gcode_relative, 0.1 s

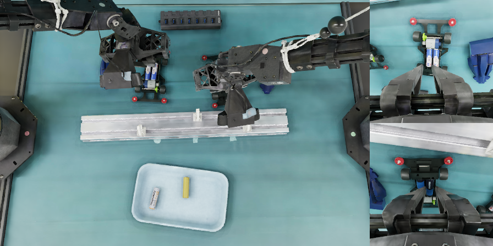R 142 -81 31, 21 4 -98, -17 99 0, 16. L 172 101 71, -2 -22 -98, 4 97 -22, 15. Camera -180 9 792, 27 0 -96, 0 -100 0

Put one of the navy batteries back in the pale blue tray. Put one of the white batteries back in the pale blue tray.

T1 G91 G1 X0.5 Y1.9 Z3.8 A0.0 B0.0 C0.0 S15.9
T2 G91 G1 X0.0 Y0.0 Z0.0 A0.0 B0.0 C0.0 S14.8
